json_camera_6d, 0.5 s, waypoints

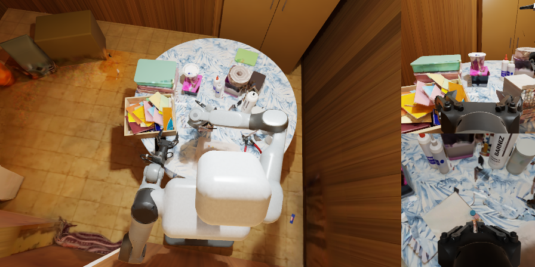R 66 -82 1288, 25 -1 97, 79 58 -20, 9. L -179 -19 1213, 20 -80 57, 98 20 -5, 89. Camera 1338, 2 -34 -94
{"right": {"position": [0.066, -0.082, 1.288], "rotation": [0.559, -0.816, -0.146, 0.792, 0.577, -0.197], "gripper": 0.009}, "left": {"position": [-0.179, -0.019, 1.213], "rotation": [0.072, -0.564, -0.823, 0.978, 0.203, -0.053], "gripper": 0.089}}

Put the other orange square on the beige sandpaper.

{"right": {"position": [0.070, -0.068, 1.263], "rotation": [0.558, -0.818, -0.143, 0.793, 0.576, -0.198], "gripper": 0.001}, "left": {"position": [-0.179, -0.019, 1.213], "rotation": [0.072, -0.564, -0.823, 0.978, 0.203, -0.053], "gripper": 0.089}}
